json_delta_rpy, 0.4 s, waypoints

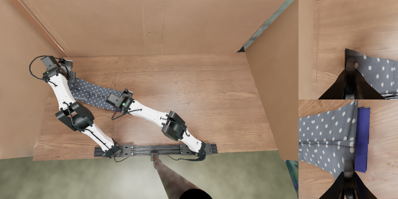R 288 222 105, 34 28 -90, -26 -89 -38, 12. L 461 554 190, 45 29 -84, 0 -95 -32, 12. Camera 29 39 930, 33 0 -94, -2 -100 -1

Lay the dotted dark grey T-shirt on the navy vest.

{"right": {"position": {"x": 3.7, "y": 1.5, "z": -36.6}, "rotation": {"roll": -4.7, "pitch": 0.3, "yaw": -0.5}, "grip": 0.00}, "left": {"position": {"x": -7.8, "y": -22.5, "z": 16.7}, "rotation": {"roll": -0.7, "pitch": -1.6, "yaw": 0.0}, "grip": 0.00}}
